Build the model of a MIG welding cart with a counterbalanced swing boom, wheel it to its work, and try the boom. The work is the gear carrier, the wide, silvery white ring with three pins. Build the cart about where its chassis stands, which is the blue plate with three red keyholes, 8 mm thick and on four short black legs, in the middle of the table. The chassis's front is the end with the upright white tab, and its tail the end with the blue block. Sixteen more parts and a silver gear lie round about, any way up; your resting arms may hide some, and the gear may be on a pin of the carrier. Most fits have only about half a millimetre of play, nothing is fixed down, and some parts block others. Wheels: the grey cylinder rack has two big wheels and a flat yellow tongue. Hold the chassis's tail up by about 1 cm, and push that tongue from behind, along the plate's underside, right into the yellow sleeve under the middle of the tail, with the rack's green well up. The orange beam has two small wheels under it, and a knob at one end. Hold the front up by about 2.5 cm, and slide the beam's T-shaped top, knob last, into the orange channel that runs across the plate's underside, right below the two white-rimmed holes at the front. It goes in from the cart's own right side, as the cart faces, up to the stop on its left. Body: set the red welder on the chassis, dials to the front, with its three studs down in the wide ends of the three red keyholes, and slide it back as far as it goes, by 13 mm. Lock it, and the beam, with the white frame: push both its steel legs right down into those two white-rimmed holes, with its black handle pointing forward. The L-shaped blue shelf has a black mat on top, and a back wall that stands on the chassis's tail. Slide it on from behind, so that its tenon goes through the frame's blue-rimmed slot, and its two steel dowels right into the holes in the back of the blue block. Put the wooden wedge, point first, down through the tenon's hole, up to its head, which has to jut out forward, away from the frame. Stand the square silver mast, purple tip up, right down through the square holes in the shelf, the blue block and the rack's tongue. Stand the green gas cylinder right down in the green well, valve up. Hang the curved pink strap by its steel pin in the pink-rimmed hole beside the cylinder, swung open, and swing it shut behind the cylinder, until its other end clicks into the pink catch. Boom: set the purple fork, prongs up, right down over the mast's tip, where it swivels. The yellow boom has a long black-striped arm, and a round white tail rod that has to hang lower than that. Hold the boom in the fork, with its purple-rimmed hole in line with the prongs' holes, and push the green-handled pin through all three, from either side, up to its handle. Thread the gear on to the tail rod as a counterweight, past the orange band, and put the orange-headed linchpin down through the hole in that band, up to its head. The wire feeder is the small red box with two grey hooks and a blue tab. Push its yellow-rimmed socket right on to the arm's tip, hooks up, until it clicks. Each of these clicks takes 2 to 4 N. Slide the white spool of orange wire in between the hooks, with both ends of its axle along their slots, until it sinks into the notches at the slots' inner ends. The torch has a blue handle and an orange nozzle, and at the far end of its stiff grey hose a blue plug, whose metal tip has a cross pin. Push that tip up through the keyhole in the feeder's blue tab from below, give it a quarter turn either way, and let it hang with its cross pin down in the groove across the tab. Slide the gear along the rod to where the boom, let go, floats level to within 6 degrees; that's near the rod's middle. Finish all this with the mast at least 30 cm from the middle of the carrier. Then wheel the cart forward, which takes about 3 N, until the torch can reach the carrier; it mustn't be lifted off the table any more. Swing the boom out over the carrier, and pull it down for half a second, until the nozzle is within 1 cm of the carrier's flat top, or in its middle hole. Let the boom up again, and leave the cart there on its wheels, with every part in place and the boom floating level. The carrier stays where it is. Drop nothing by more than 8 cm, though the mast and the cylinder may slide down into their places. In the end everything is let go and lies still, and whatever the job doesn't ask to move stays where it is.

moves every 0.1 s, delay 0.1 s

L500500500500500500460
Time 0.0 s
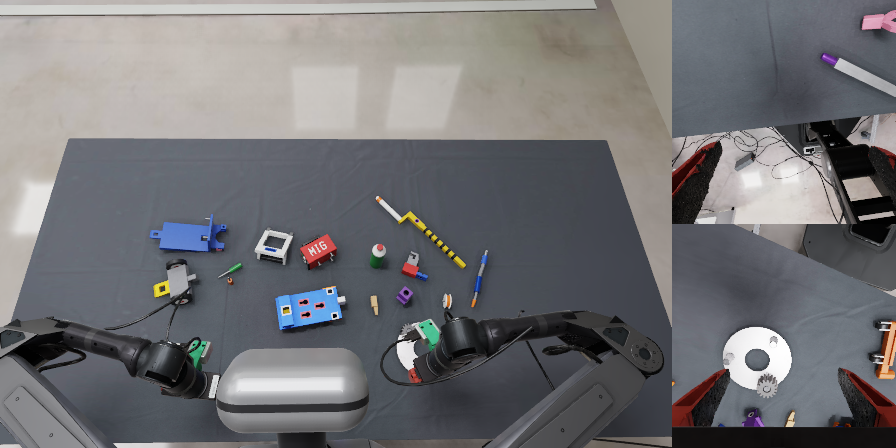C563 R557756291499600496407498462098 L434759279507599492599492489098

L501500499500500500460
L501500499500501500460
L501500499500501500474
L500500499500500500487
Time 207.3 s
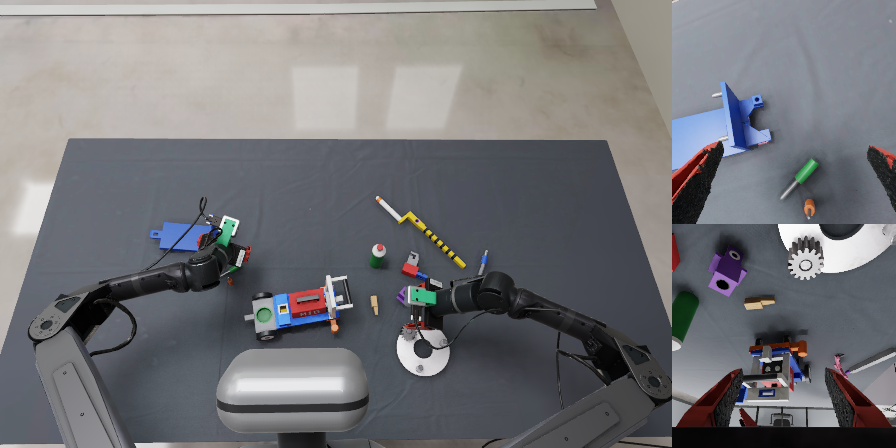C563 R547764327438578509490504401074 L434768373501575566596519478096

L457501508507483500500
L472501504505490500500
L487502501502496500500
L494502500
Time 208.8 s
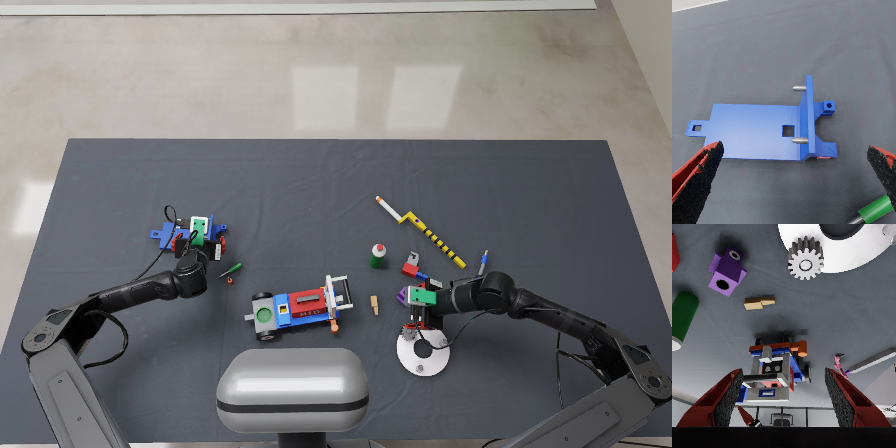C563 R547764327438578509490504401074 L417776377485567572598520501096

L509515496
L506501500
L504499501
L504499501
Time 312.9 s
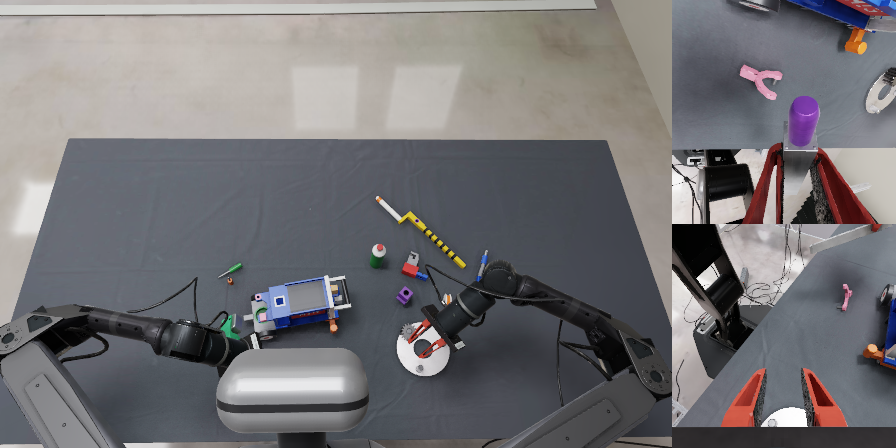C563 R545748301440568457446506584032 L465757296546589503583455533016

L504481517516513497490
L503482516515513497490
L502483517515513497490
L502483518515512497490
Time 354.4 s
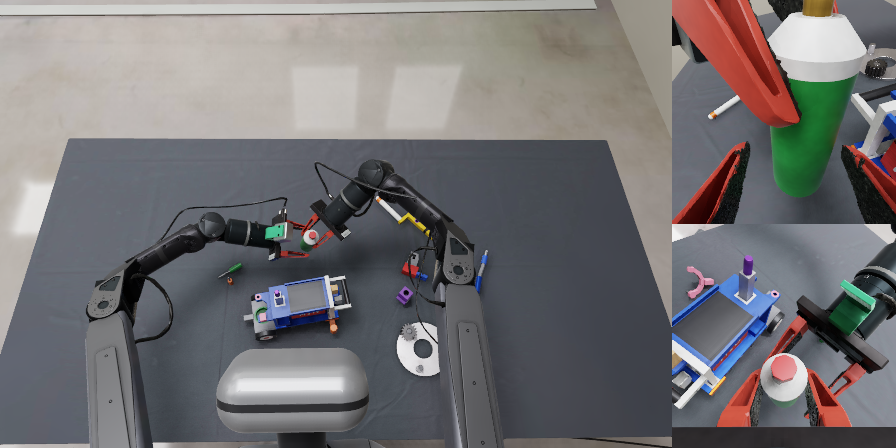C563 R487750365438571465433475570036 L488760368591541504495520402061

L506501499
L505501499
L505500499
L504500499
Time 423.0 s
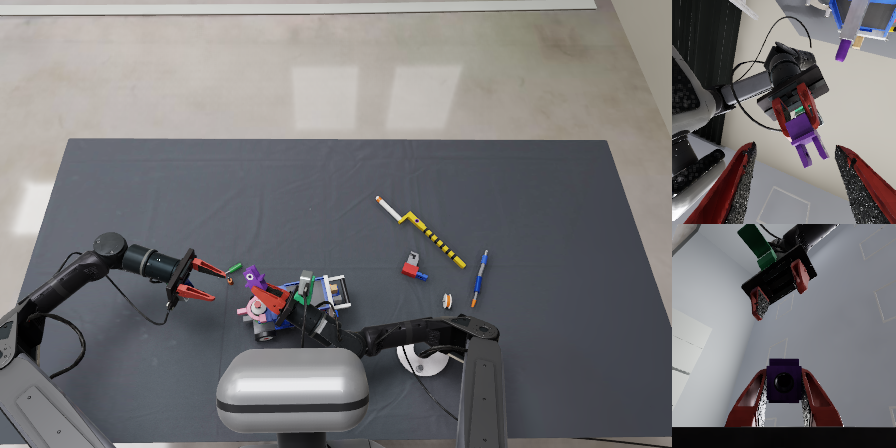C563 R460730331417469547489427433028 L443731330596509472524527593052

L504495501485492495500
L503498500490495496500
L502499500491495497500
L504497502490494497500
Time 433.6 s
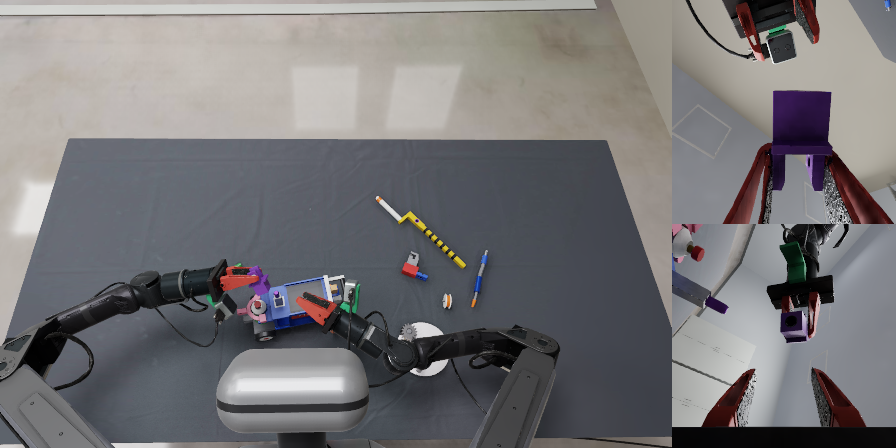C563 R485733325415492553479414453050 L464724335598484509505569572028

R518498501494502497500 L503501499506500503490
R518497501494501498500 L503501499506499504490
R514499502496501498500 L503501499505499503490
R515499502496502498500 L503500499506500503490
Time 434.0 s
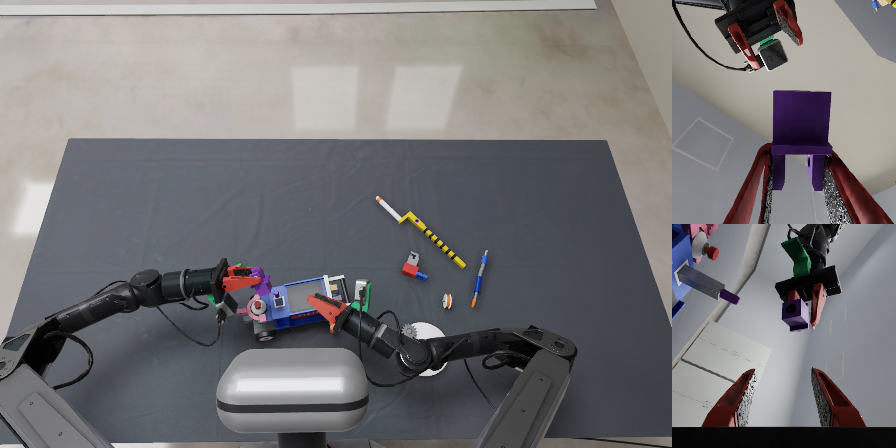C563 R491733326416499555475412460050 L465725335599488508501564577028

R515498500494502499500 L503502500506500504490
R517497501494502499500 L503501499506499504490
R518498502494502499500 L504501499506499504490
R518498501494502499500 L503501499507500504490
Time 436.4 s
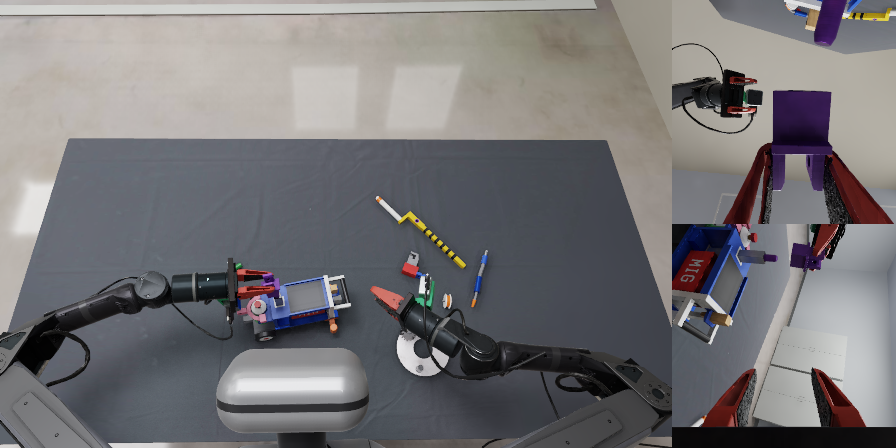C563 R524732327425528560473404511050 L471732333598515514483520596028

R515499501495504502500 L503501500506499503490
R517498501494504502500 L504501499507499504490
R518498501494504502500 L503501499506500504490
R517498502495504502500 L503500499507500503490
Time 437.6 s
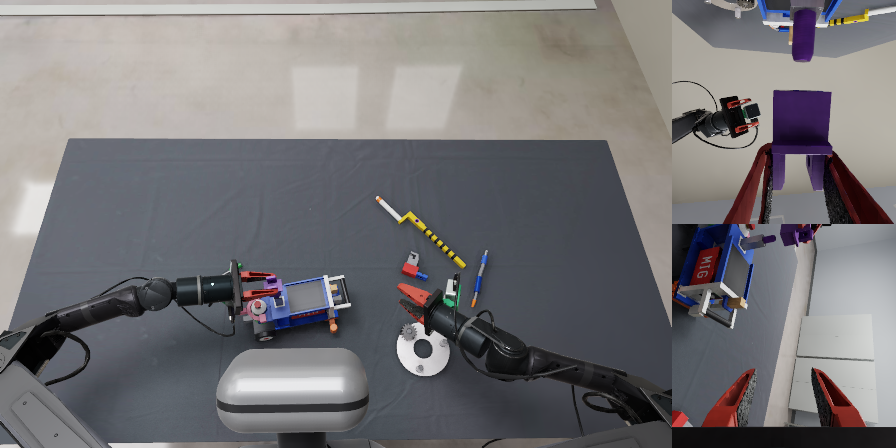C563 R537731327429534562482407531050 L472735333595523518481502598028

R509499502498503501500 L503498499502500501490
R508499502498502501500 L502498499
R507499502 L502497499503500500490
R507499502499502501500 L502498500
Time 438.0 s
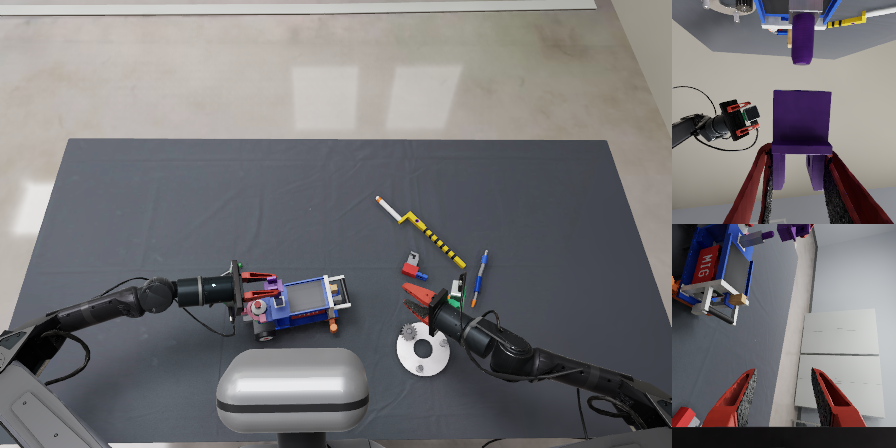C563 R539731327430535562484407534050 L473735333595525519480500598028

R507499502 L501498500
R506500502499502501500
R506500502
R505500502499501501500
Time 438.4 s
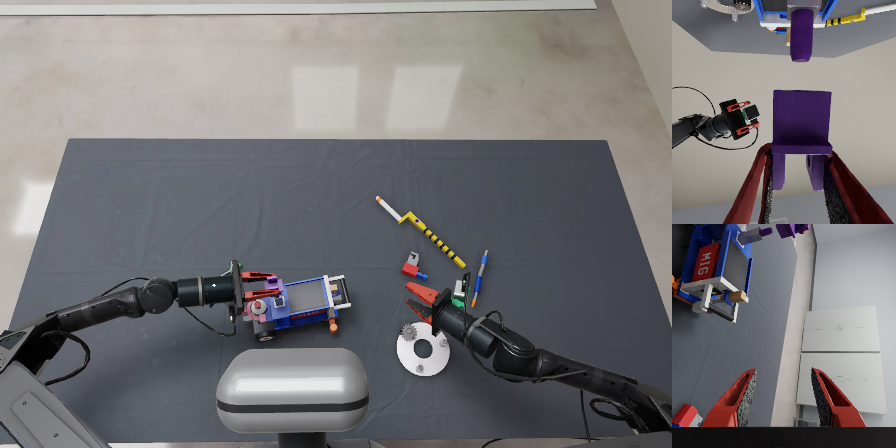C563 R541731327430535563486408536050 L473735333595524519480500598028

R506500502
R505500502499502501500
R505500501
R505500501499501500500
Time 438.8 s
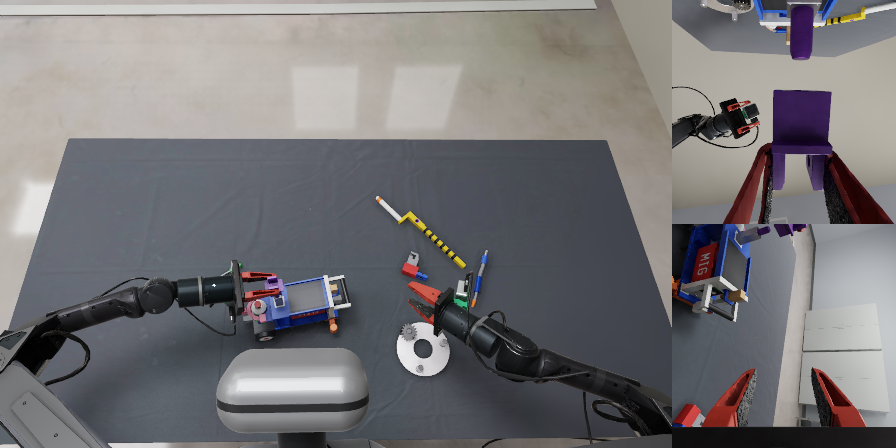C563 R542731327430535563487408537050 L473735333595524519480499598028

R505499501
R505499502499501501500
R505499502
R505500502499502501500
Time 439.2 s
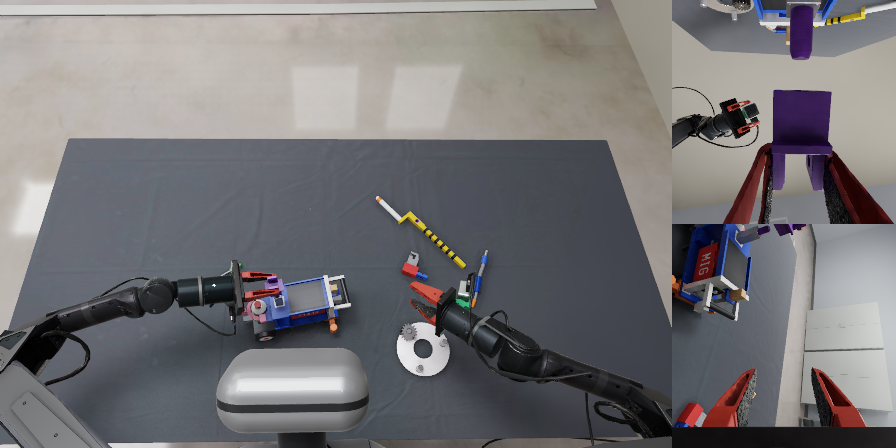C563 R543731327430535563488408538050 L473735333595524519480499598028

R505500501
R505500501
R504500501
R503500502
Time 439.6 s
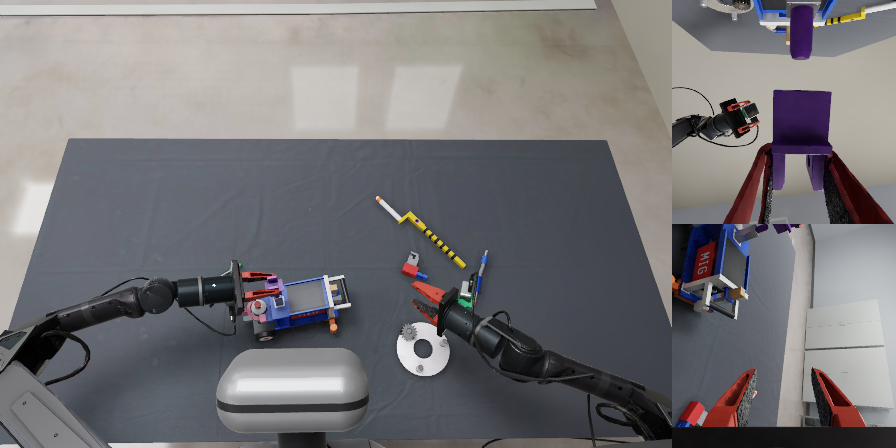C563 R544731327431535563489409539050 L473735333595524519480499598028

R502500502
R502500501
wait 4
L500502500
L500503500
L500504500
L500504501
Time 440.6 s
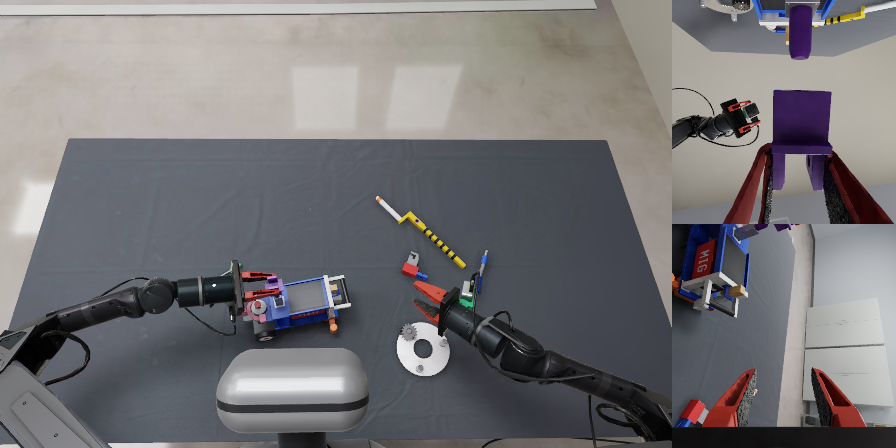C563 R544731327431535563489409539050 L473735333595524519480498598028

L500504501
L499504500
L499505500
L499505500499499500490
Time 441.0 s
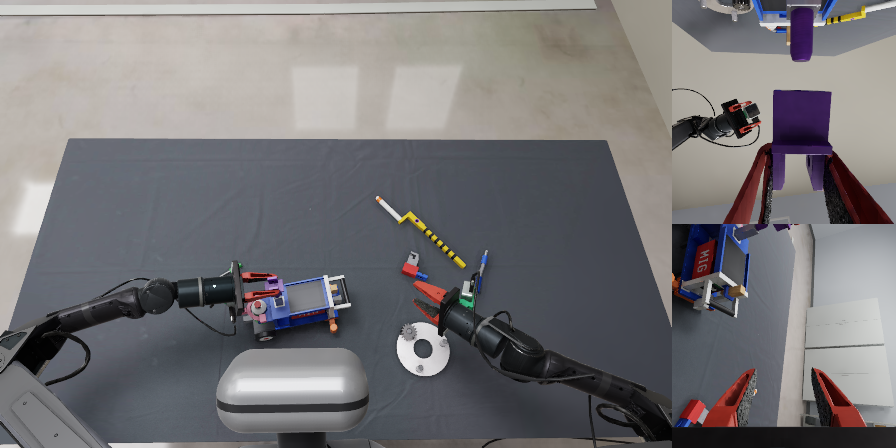C563 R544731327431535563489409539050 L473735332595524519481498598028

L499505501
L499504501
L500504500
L500505501
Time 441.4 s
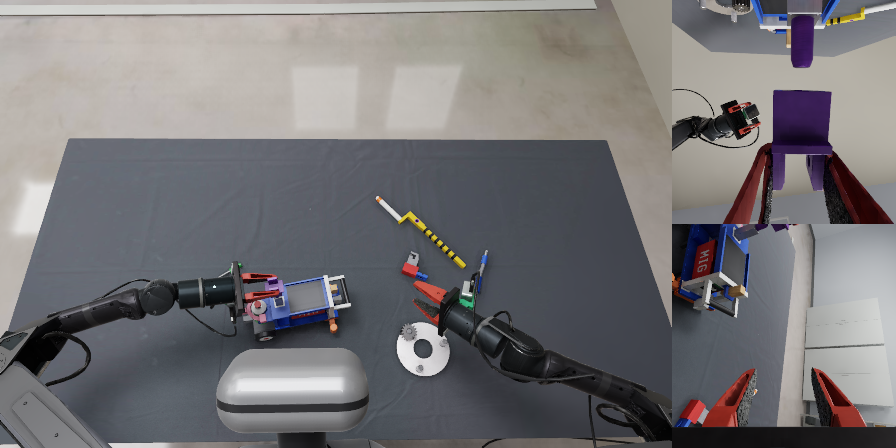C563 R544731327431535563489409539050 L473736332595524520480498598028

L499505501
L499505501
L499504500
L500503500
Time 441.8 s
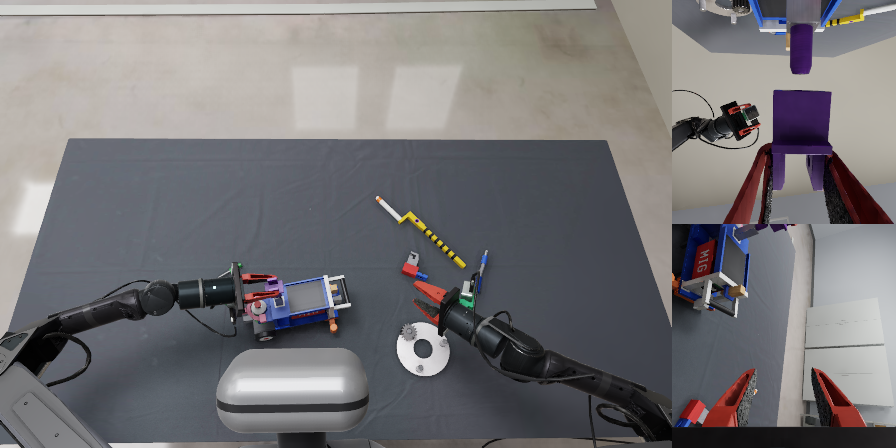C563 R544731327431535563489409539050 L473737333595524520480498598028

L500502501
L500502501
L500502501
hold
hold
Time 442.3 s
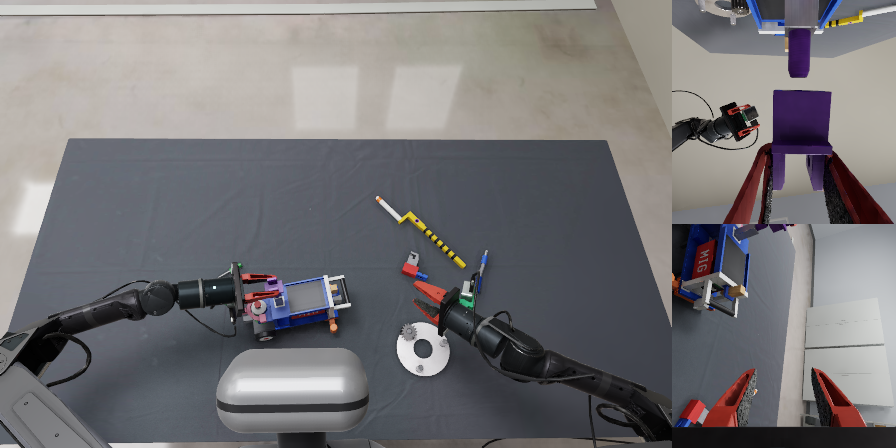C563 R544731327431535563489409539050 L473737333595524520480498598028

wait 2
L500501499
hold
L500502500
L500502500
L500503500
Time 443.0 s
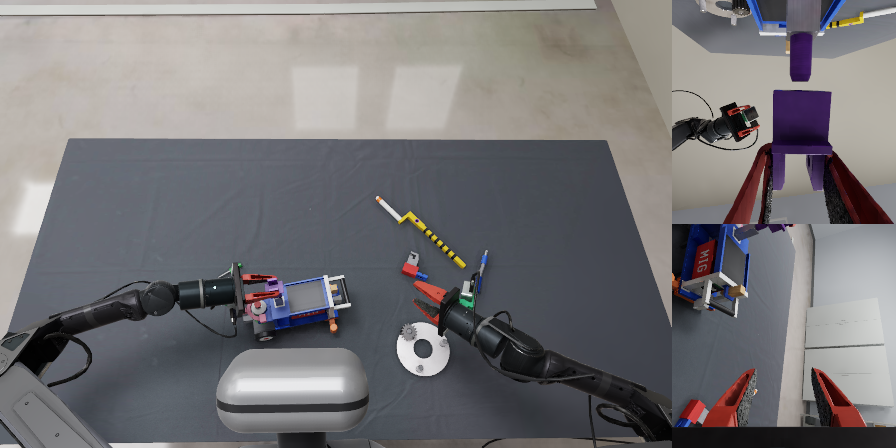C563 R544731327431535563489409539050 L473738333595524520480499598028

L500502500
L500502500
L500502500
L500503500
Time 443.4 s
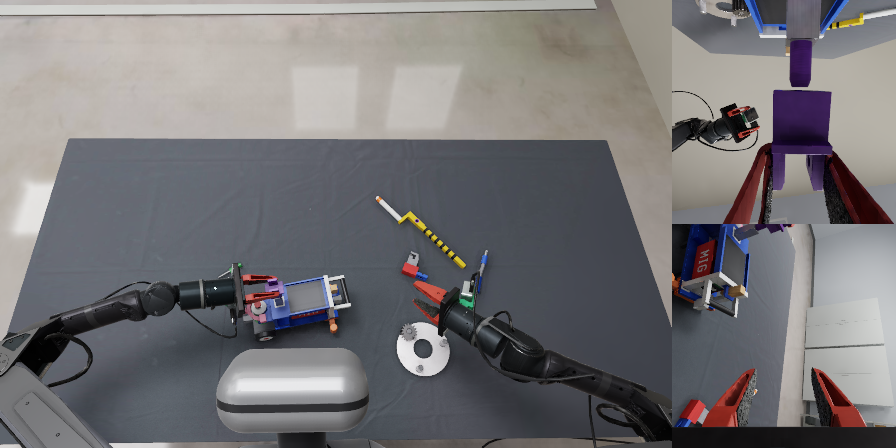C563 R544731327431535563489409539050 L473739333595524520480499598028

L500503500
L500503500
L500503500
L500503500
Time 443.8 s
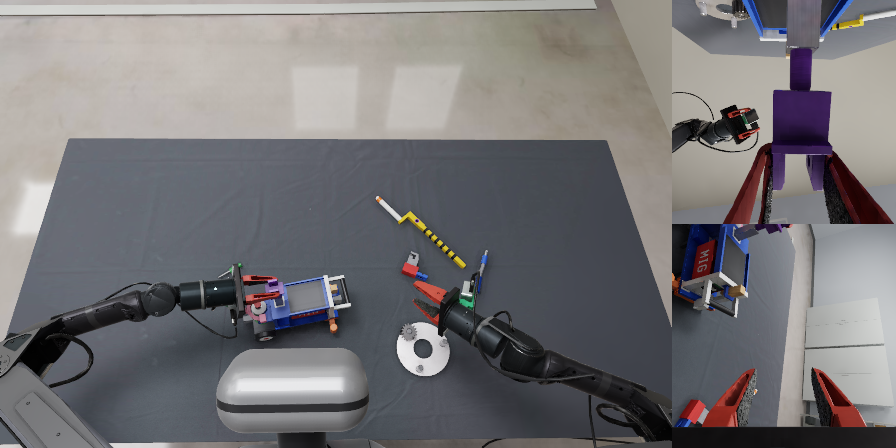C563 R544731327431535563489409539050 L473740333595524520480499598028

L500502500
L500502500
L500503500
L500503500
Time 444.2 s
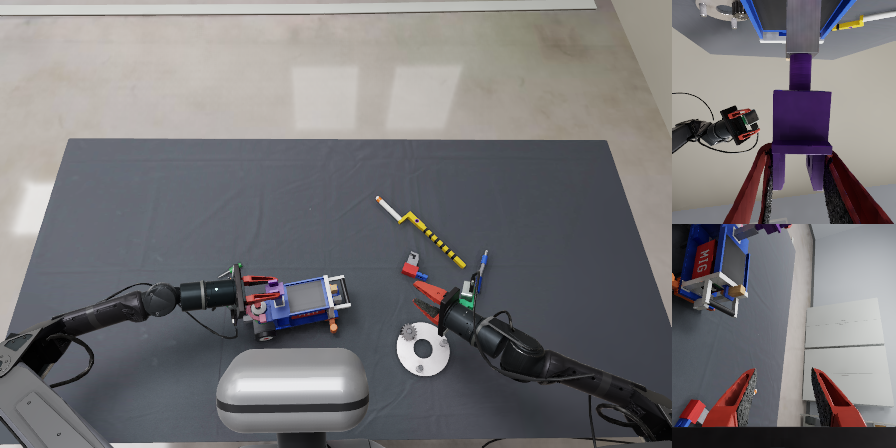C563 R544731327431535563489409539050 L473740333595524520480499598028

L500503500
L500503500
L500503500
L500503500
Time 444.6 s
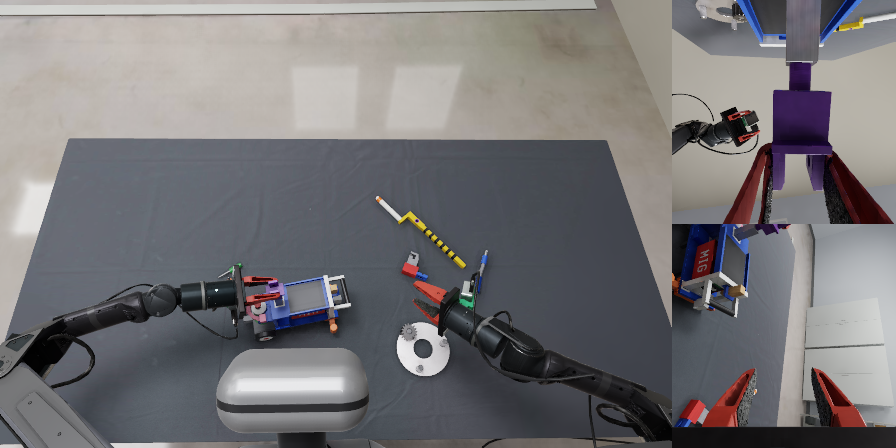C563 R544731327431535563489409539050 L473741333595524520480499598028

L500502500
L500502500
L500503500
L500503500
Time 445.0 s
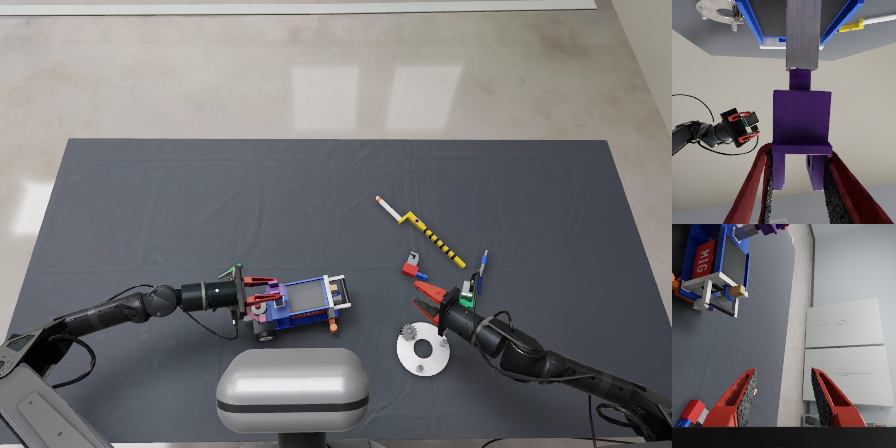C563 R544731327431535563489409539050 L473742333595524520480499598028

L500503500
L500503500
L500503500
L500503500
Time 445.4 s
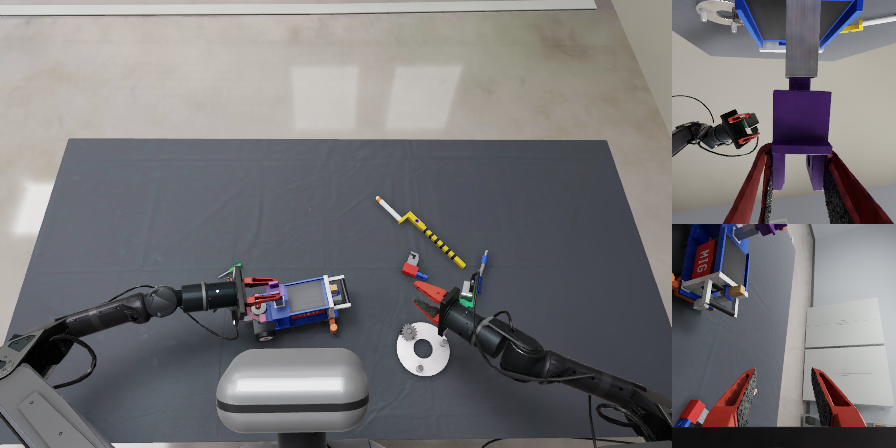C563 R544731327431535563489409539050 L473743333595524520480499598028

L500502500
L500503500
L500503499
L500503500
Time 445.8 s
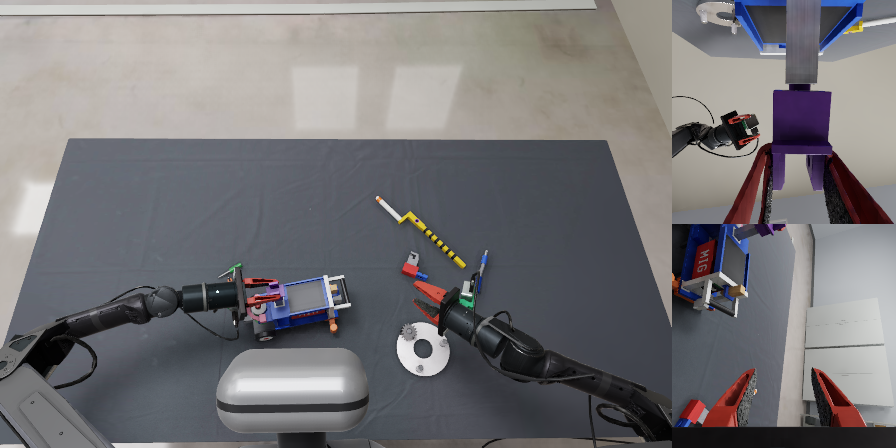C563 R544731327431535563489409539050 L473744333595524520480499598028

L500503500
L500503500
L500503500
L500504500
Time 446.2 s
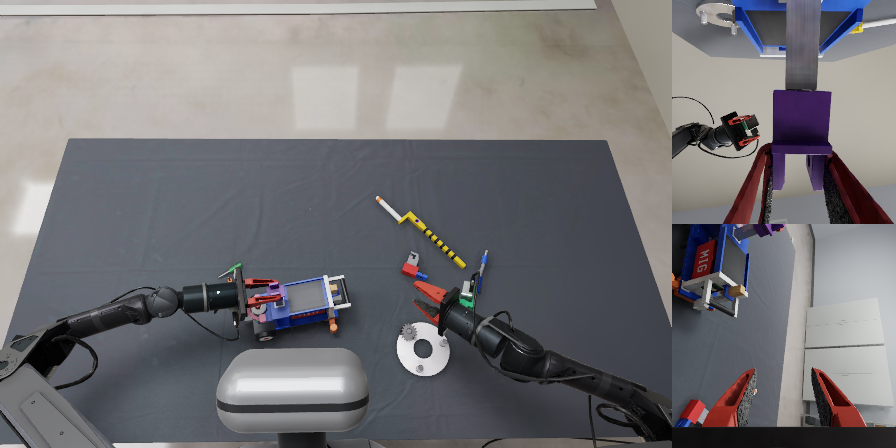C563 R544731327431535563489409539050 L473745333595524520480499598028

L499504500
L499504499
L499504499
L499504500
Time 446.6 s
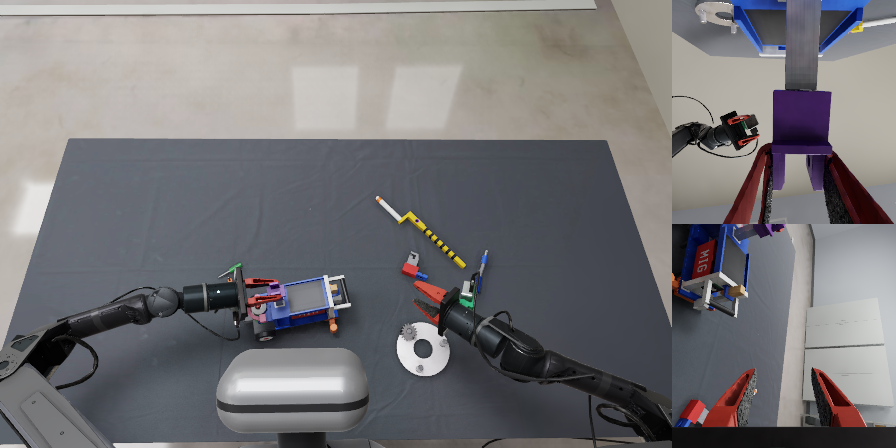C563 R544731327431535563489409539050 L473745333595523520479499598028

L499504499
L499504499
L499503500
L500500500
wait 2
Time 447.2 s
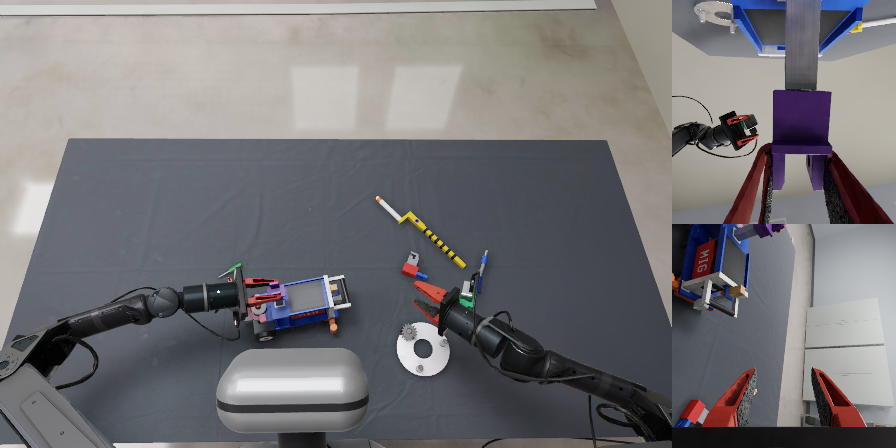C563 R544731327431535563489409539050 L473745333595523521479499598028

hold
hold
L500500500500500500524
L500500500500500500524
L500500500500500500520
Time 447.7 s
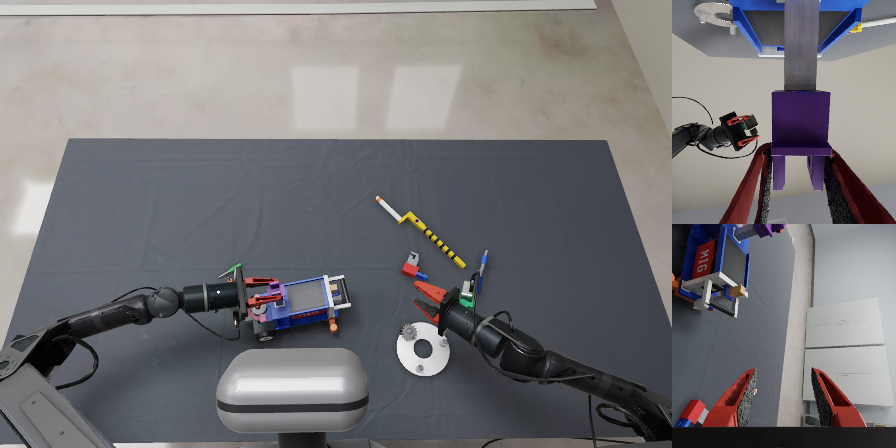C563 R544731327431535563489409539050 L473745333595523521479499598038

hold
hold
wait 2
L494497499
L489495498
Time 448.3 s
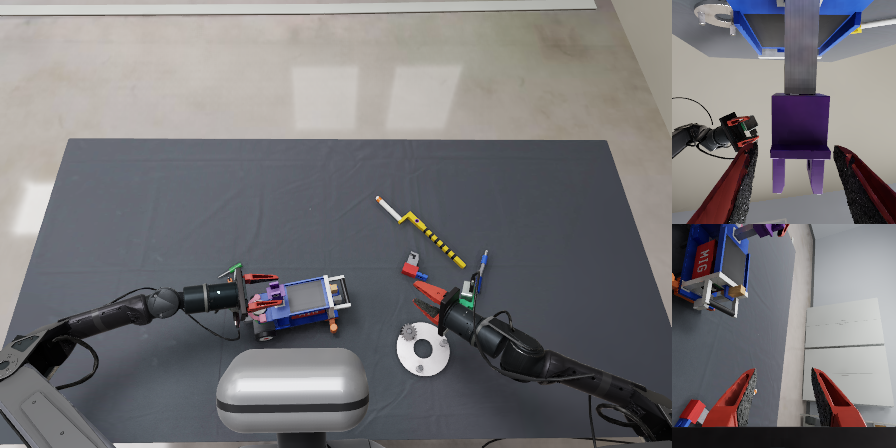C563 R544731327431535563489409539050 L473745333595523520479499598050

L486495497
L482497500502501501500
L482498500503503501500
L482499501503503501500
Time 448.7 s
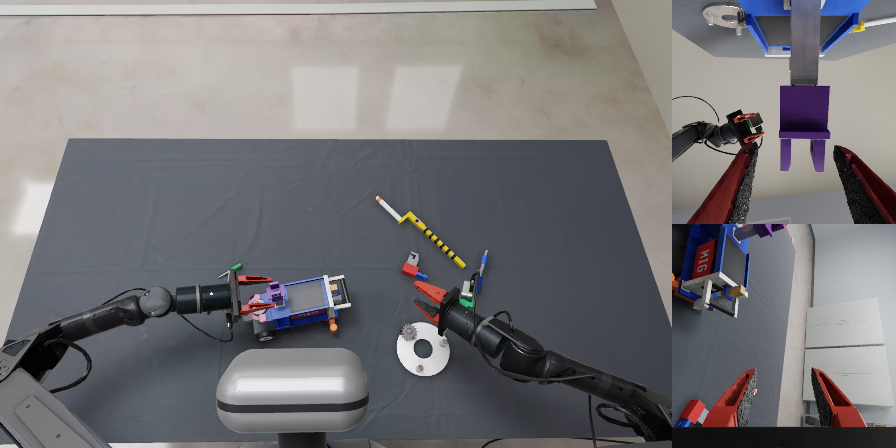C563 R544731327431535563489409539050 L469744331596523518482498598050

L486500503
L489503506505506503492
L490507507509512504492
L493504509507507503495
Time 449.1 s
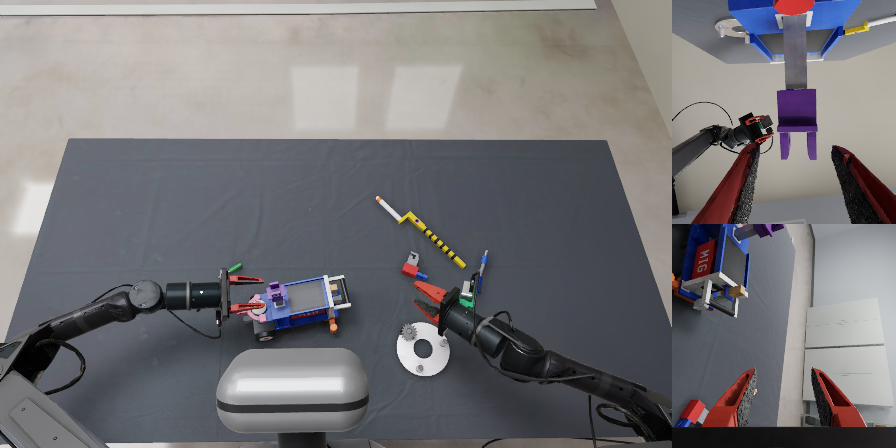C563 R544731327431535563489409539050 L463745331596525512490491599046

L498504506506509502495
L497507505509513503500
L498506509507508503500
L499505507507509503500
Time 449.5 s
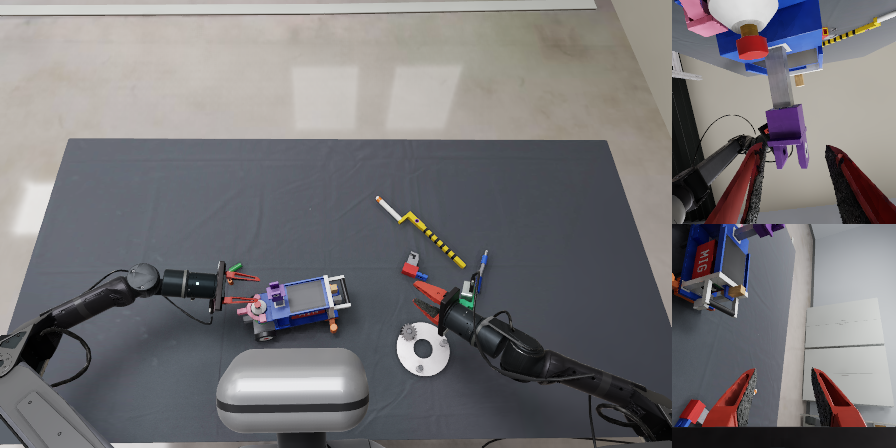C563 R544731327431535563489409539050 L461749334596529502504481598039

L497507506510514504500
L498505509508509503500
L500504508508509502500
L496507506510513503500
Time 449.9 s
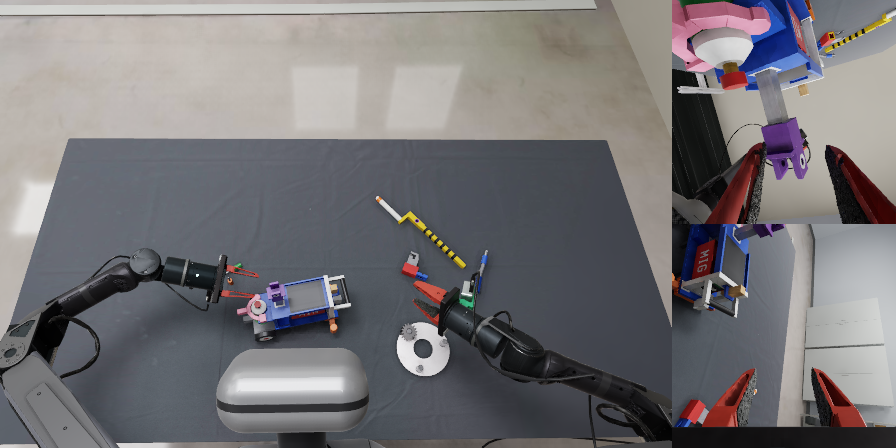C563 R544731327431535563489409539050 L459751336594533491519471594039

L498506508507509503500
L499505507507510503500
L497508506510513504500
L499506508507509503500
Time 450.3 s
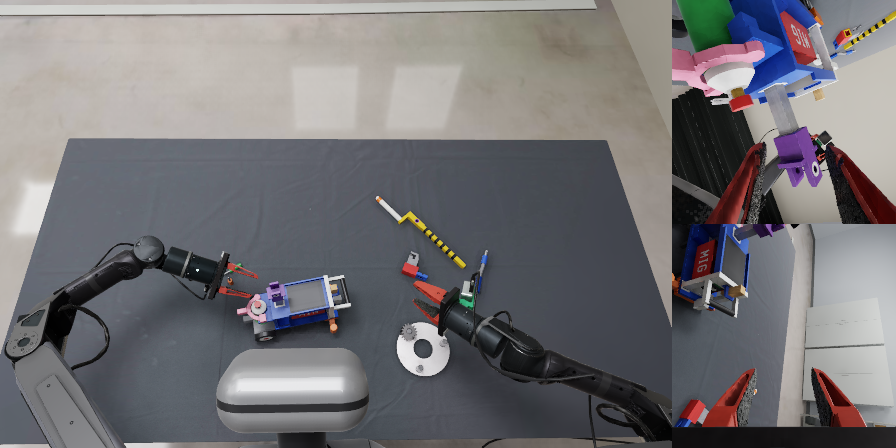C563 R544731327431535563489409539050 L457754338590539481535462586039

L500505507507510503500
L497508507510513504500
L498505507508509503500
L500504506507510502500
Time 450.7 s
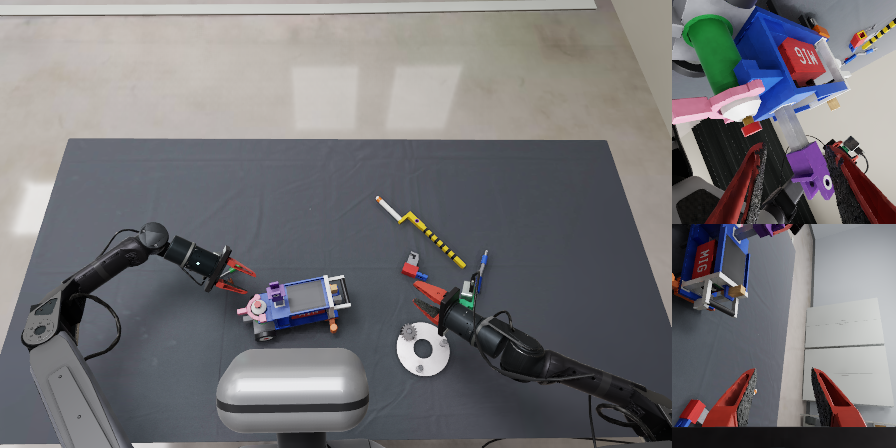C563 R544731327431535563489409539050 L455758340584546473548456575039

L496508507510513504500
L499506507507509503500
L500504506507510503500
L496508507510513504500
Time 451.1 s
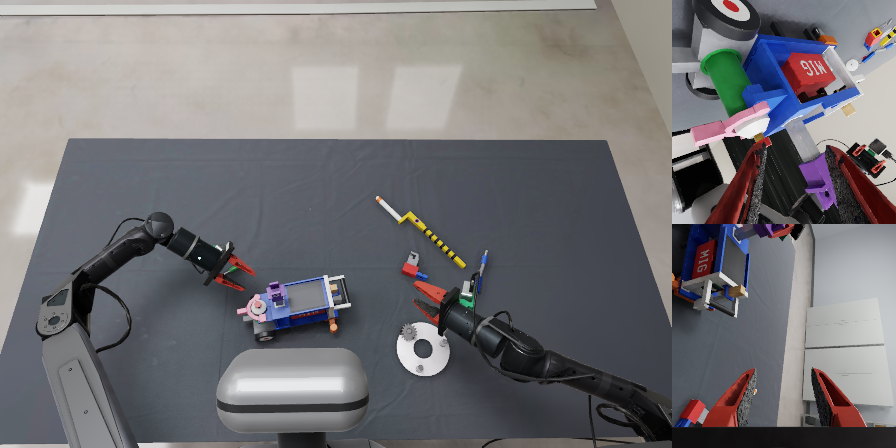C563 R544731327431535563489409539050 L453761342578553466560451563039

L498505507507509503500
L501504507507510502500
L497508507510513503500
L499506507507509503500
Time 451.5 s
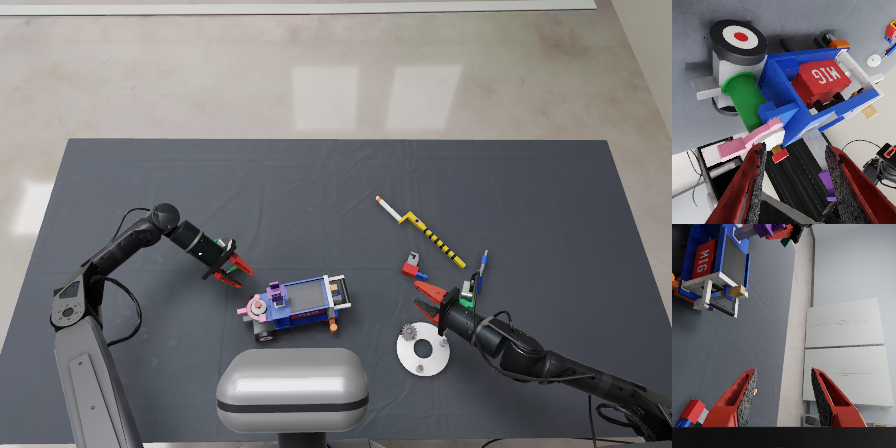C563 R544731327431535563489409539050 L451763344571559462570448549039

L499505506507510503500
L496508507510513504500
L498505507507509503500
L500504507507510503500
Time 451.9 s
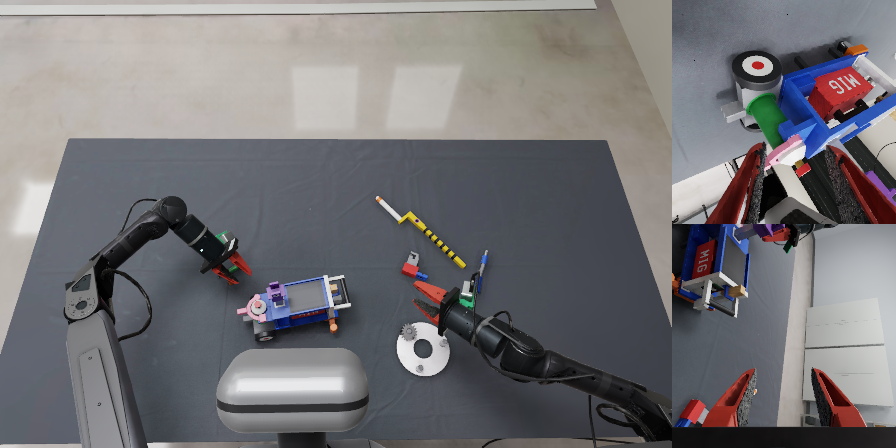C563 R544731327431535563489409539050 L448767347561568459579447530039

L496508508510513504500
L499505506507509503500
L499505506507509503500
L495508508510513504500
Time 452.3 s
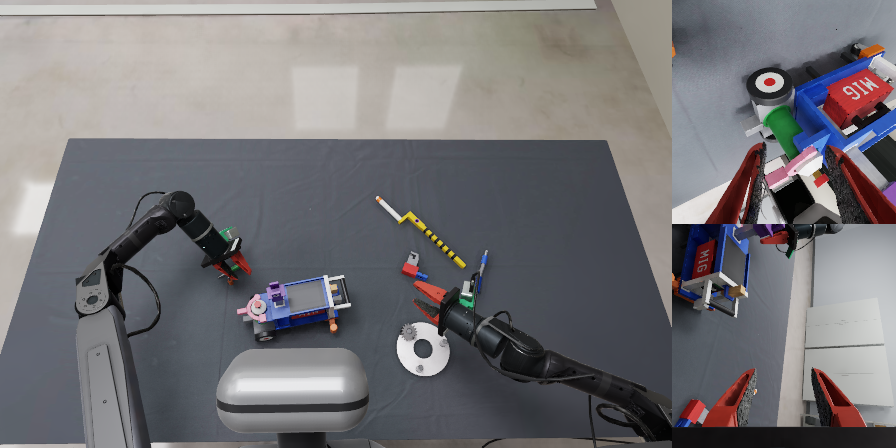C563 R544731327431535563489409539050 L447770349553574459584448515039

L497505506507510503500
L499505506507510503500
L495508508509513504500
L497505506507509503500
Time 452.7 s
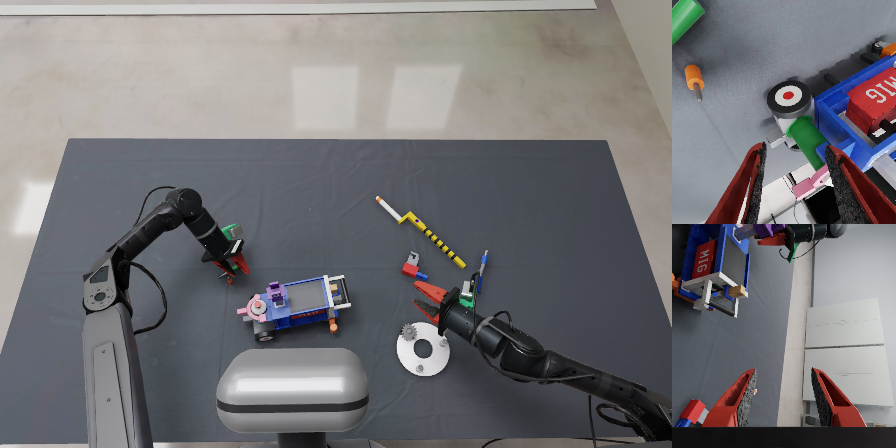C563 R544731327431535563489409539050 L444774352541582460588452493039

L498505506507509503500
L495508508510513503500
L498505506507510502500
L499505506507510503500
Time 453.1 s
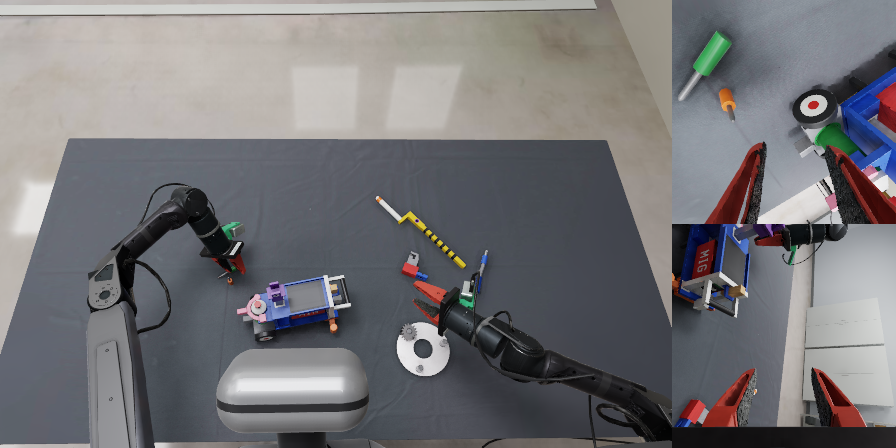C563 R544731327431535563489409539050 L441777354532588464588458476039

L496508509510513504500
L498505506507509503500
L499505506507509502500
L496508508509512503500
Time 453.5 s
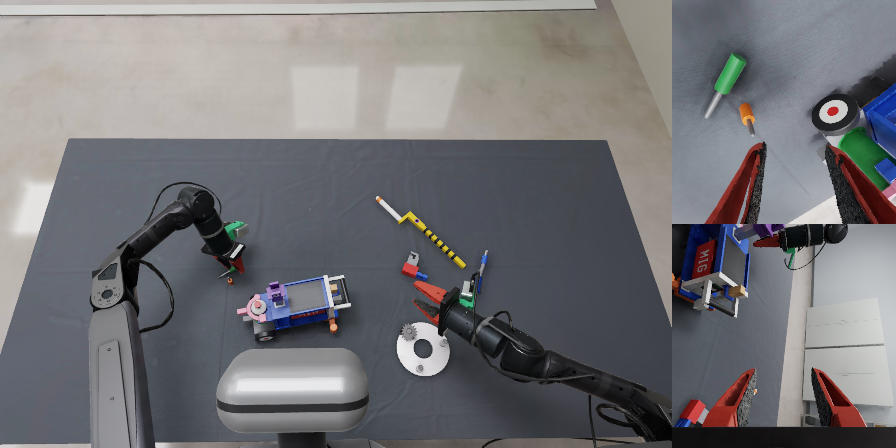C563 R544731327431535563489409539050 L440779357523592469585466460039

L497507506507510502500
L498506505507509502500
L497507506508510503500
L496507505507510503500
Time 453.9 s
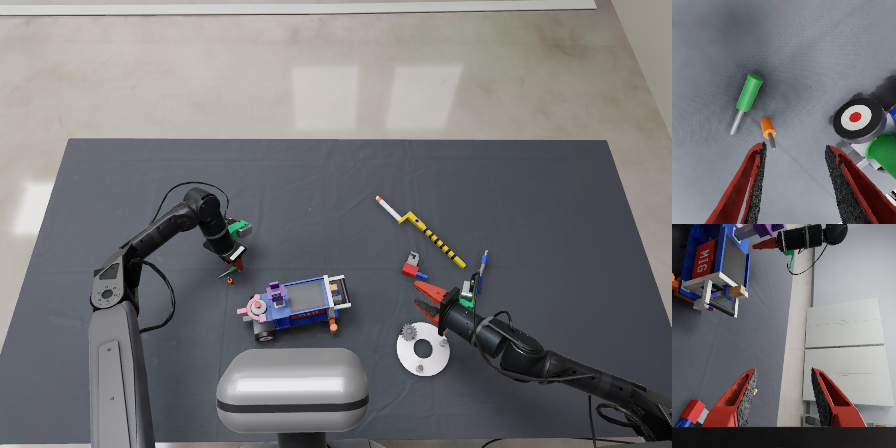C563 R544731327431535563489409539050 L439781360515596477579474445039

L496505503504506502500
L496505502504505501500
L495506504505506501500
L495506504505507502500
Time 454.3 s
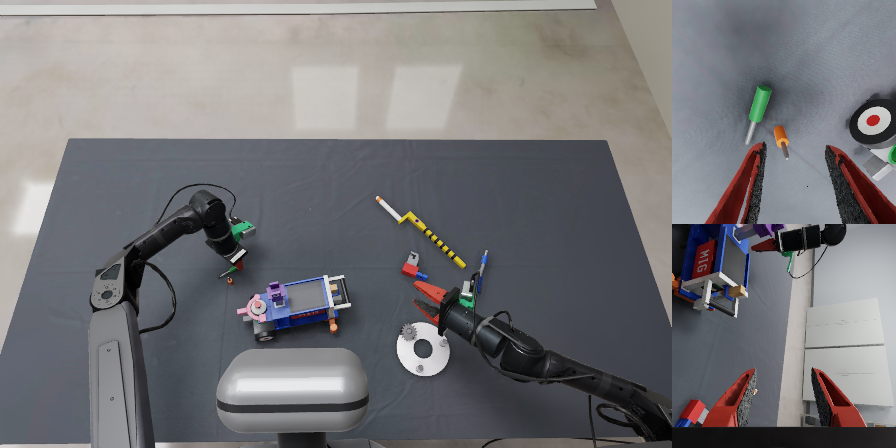C563 R544731327431535563489409539050 L438783362510598483574481435039

L495506503505506502500
L497505502504505501500
L496505502503505501500
L495505502503504501500
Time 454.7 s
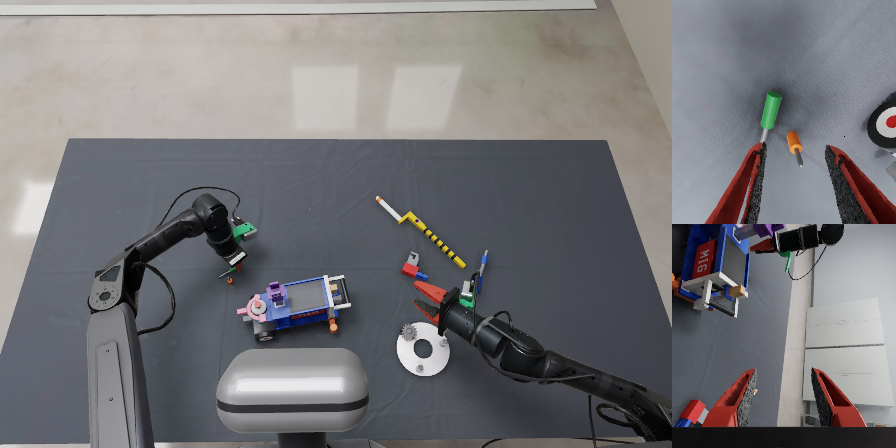C563 R544731327431535563489409539050 L437785363506599488569487428039

L496504502503504501500
L496504502503504501500
L496504502503503501500
L497504501502503501500
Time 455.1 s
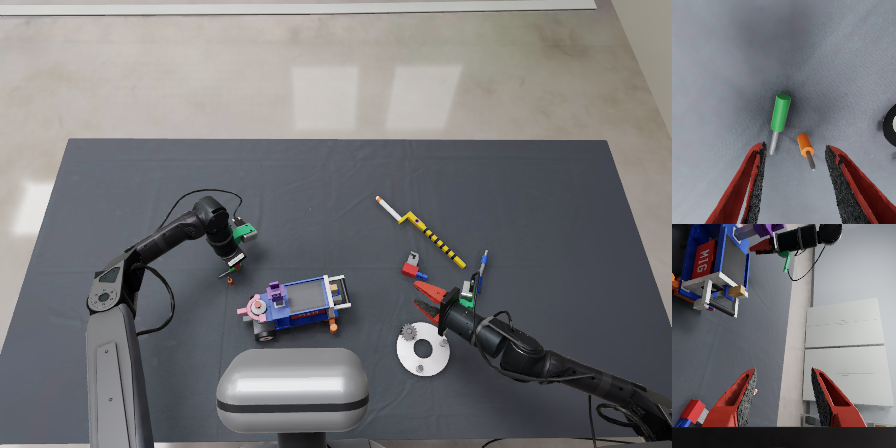C563 R544731327431535563489409539050 L436786364504600492565492424039

L497503501502503500500
L498503501502503500500
L497503501502503501500
L497503500
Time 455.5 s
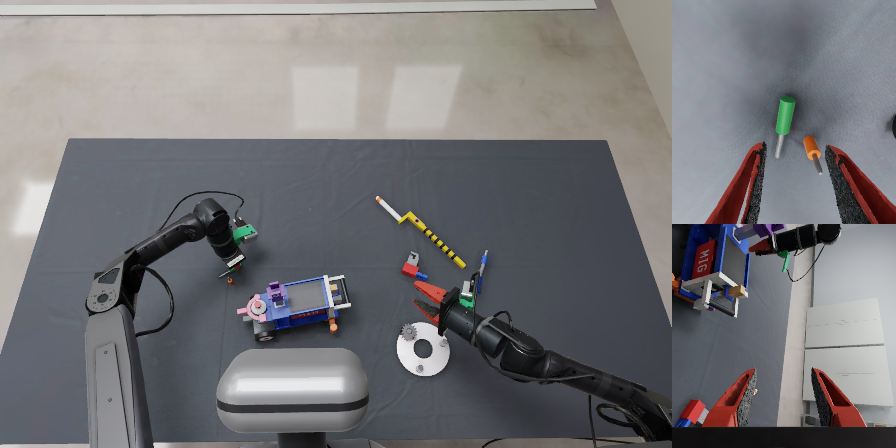C563 R544731327431535563489409539050 L436787365503600494562494422039

L498502500501502500500
L497502501502502500500
L497503501502502501500
L497503501502502501500
